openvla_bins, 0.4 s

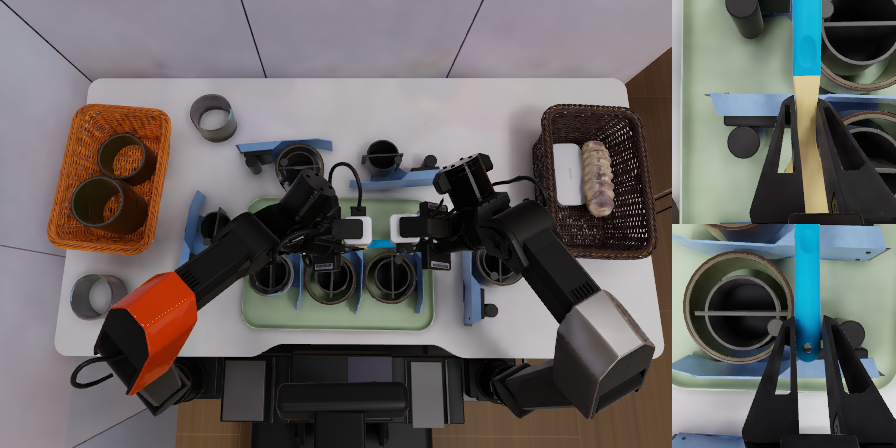R 115 32 713, -54 17 82, 0 -98 20, 13. L 34 36 736, 65 16 74, 0 98 -20, 11. Camera 847, -1 -20 -98

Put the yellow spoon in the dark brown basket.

128 128 127 130 127 128 0 128 128 128 128 128 128 135
